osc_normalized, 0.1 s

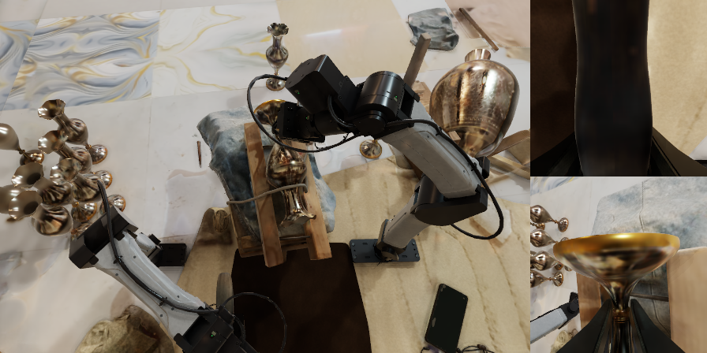R 178 -27 398, 44 52 -73, 19 -85 -49, 15. L -205 108 116, 2 2 -100, -6 100 1, 43. Camera -197 7 886, 47 0 -88, -2 -100 -1

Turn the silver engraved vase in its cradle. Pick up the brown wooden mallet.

[0.000, 0.000, 0.000, 0.082, 0.016, 0.009, 1.00, 0.000, 0.000, 0.000, 0.000, 0.000, 0.000, 1.00]
